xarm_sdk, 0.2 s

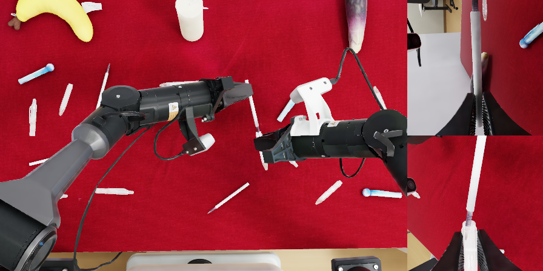R 278 -114 150, 0 68 -73, 31 -70 -65, 10. L 369 -81 150, 18 -91 -37, -12 35 -93, 5. Camera 257 -10 853, 5 0 -100, -2 -100 -1
right.set_servo_cartesian([278.2, -113.7, 150.4, -138.5, -12.2, 13.1])
right.set_gripper_position(84)
left.set_servo_cartesian([368.7, -81.5, 150.5, -111.7, -2.5, -167.7])
left.set_gripper_position(41)

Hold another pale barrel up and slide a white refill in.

right.set_servo_cartesian([278.4, -113.6, 150.6, -138.5, -12.3, 13.1])
right.set_gripper_position(0)
left.set_servo_cartesian([363.6, -82.6, 153.1, -111.5, -2.4, -167.7])
left.set_gripper_position(0)
